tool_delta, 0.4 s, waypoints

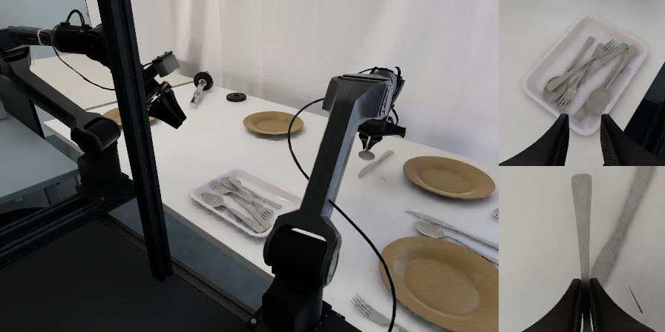R 334 421 871, 10 90 43, 95 4 -30, 6. L -164 291 734, 67 74 -9, -13 0 -99, 25. Camera 510, 0 49 87, 100 0 0

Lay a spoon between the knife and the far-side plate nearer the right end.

R521560539486509529495 L500500500500500500499
